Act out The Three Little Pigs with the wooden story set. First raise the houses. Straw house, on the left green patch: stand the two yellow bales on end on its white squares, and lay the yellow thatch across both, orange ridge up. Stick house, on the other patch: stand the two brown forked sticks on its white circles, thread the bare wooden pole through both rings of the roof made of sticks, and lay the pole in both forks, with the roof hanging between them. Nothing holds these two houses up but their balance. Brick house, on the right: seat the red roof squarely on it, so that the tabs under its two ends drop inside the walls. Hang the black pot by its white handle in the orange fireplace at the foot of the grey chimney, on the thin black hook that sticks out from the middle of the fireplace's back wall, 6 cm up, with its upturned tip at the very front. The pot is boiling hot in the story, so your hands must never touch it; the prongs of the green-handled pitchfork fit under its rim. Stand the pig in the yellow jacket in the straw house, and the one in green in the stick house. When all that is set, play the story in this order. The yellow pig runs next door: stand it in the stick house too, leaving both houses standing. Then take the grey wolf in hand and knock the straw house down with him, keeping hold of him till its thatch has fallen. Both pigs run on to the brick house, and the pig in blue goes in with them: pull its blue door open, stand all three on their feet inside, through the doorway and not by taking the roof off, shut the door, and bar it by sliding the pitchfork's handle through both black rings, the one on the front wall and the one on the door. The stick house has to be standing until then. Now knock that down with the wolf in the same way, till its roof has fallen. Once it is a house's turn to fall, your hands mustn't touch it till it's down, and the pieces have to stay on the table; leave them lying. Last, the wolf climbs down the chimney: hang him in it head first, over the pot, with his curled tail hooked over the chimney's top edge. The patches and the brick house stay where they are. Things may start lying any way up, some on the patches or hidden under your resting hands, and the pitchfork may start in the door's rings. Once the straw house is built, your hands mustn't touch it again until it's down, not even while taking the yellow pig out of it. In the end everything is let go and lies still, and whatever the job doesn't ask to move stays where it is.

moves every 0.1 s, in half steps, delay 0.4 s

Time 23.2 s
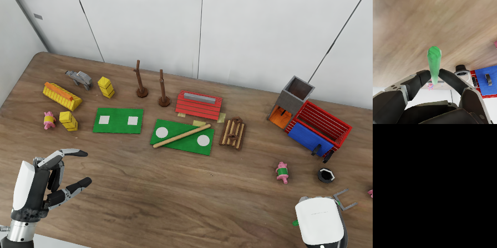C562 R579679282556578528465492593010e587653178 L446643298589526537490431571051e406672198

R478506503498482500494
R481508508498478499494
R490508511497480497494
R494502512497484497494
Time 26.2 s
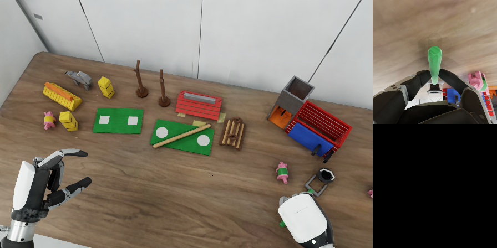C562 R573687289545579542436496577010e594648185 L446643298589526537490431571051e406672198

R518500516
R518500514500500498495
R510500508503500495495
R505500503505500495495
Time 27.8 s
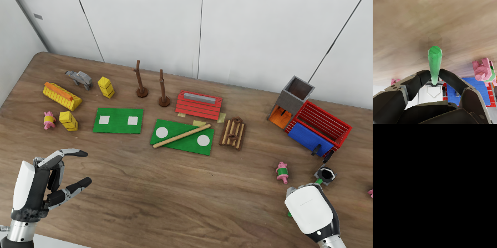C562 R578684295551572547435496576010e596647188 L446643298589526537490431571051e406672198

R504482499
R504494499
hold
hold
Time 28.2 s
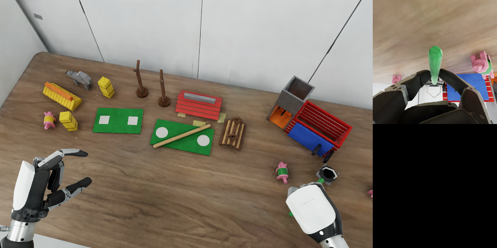C562 R579680294551572547436496577010e597645188 L446643298589526537490431571051e406672198

hold
hold
hold
hold
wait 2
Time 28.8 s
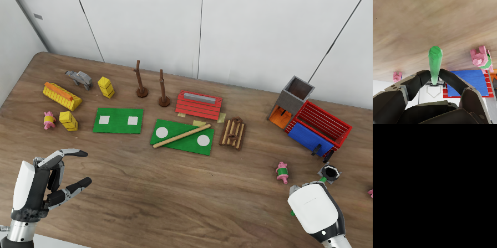C562 R579679294552572547436496577010e598644187 L446643298589526537490431571051e406672198

hold
R495478479
R490458459
R491464463
R472480496502494500495
R452486523502490501495
R450484532504490501495
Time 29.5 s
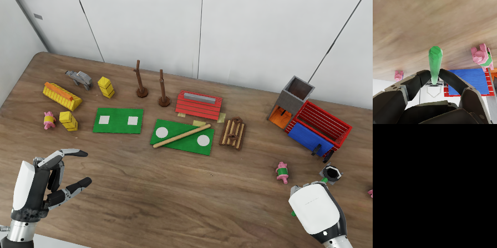C562 R578674291552572547436496576010e599643186 L446643298589526537490431571051e406672198

R445488546504488501495
R447500555502488500495
R443502563502486500495
R460500548504492499495
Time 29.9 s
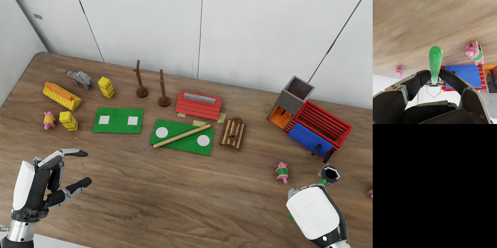C562 R572672292550572549433496574010e599642188 L446643298589526537490431571051e406672198

R462500548504492499495
R455510554502492500495e493506565
R447512564502492500495e489506576
R462506548502494500495
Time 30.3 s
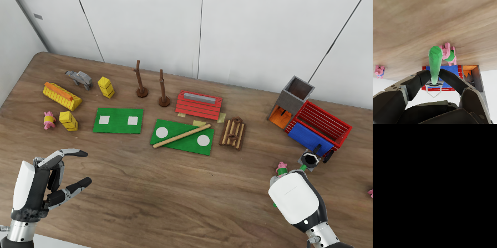C562 R563672301546571553428495569010e597646198 L446643298589526537490431571051e406672198

R465506551
R466514555502498500495
R464516558
R464514547
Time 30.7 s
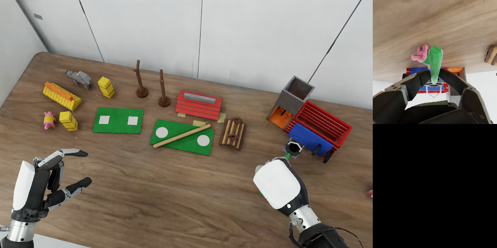C562 R555675310543572555424495565010e595649208 L446643298589526537490431571051e406672198

R476506530e492496535
R485506526e497494530 Le510504500
R489506525 Le512504499
R494506526500502500495
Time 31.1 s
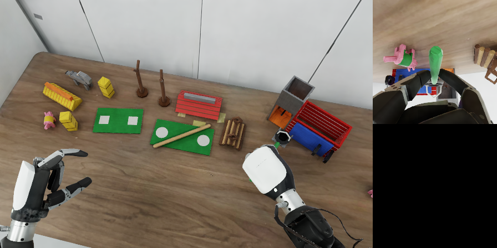C562 R551677319544571555425495566010e591651217 L446643298589526537490431571051e406672198

R491502525
R488502521502502501495
R490502519
R491504516
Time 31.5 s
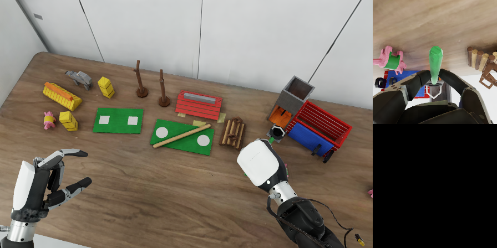C562 R550680323545571554425497566010e589651222 L446643298589526537490431571051e407673198

R494502518502502500495
R493502514
R492500510
R495500505
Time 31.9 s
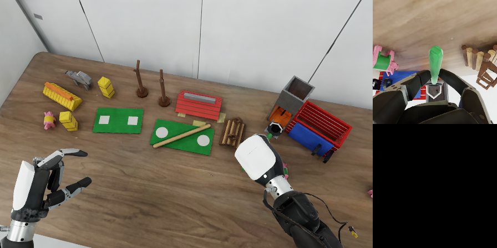C562 R549680326544571554426496567010e587652225 L446643298589526537490431571051e407673198

hold
R499498502
R497496503
R496498501
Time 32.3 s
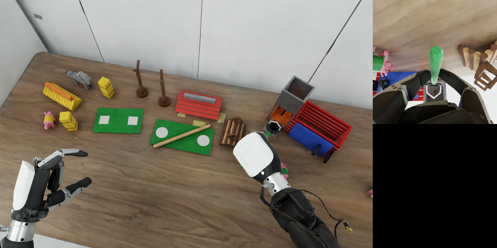C562 R548681328545571554426496567010e586652226 L446643298589526537490431571051e407673198

hold
hold
hold
R506502507
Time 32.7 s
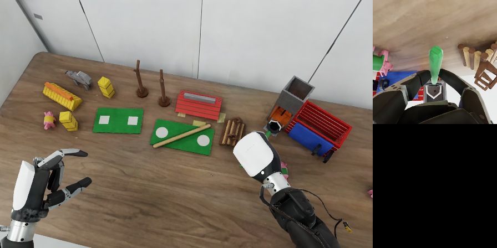C562 R548680328545571554426495567010e586652226 L446643298589526537490431571051e407673198

R512502516
R517500521
R517500521
R515500519
R515500519
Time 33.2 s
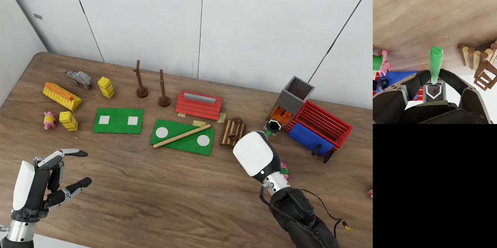C562 R549681329545571554426496567010e586652227 L446643298589526537490431571051e407673198

R515498521
R517498521
R517498521
R517498521e508482519
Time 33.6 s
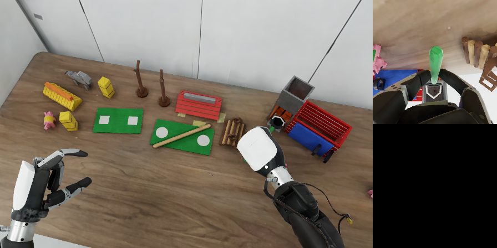C562 R553681333546570554426496567010e586650230 L446643298589526537490431571051e407673198

R515498521e508480519
R515498521
R516502517
R515508513
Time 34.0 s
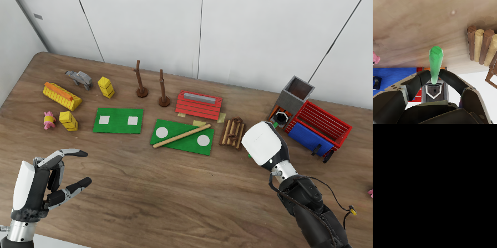C562 R555681336545571554426495568010e586649232 L446643298589526537490431571051e407673198

R508518506
R502522501
R498526499
R498528499
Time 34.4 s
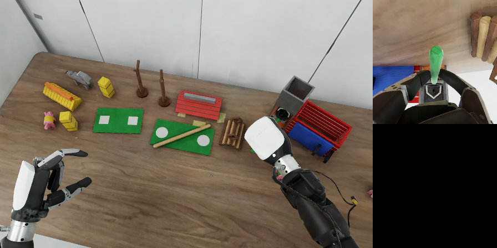C562 R558682340545570555426496567010e586647235 L446643298589526537490431571051e407673198

R497526495
R495524489
R488516482
R482510477
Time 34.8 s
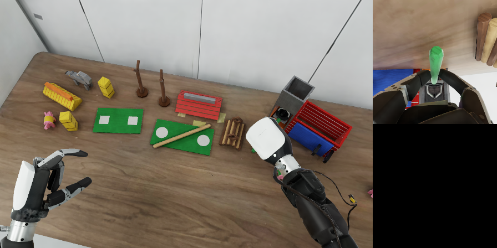C562 R558685341545570555426495567010e585648235 L446643298589526537490431571051e407673198

R482508475
R484508475
R486508475
R485506473
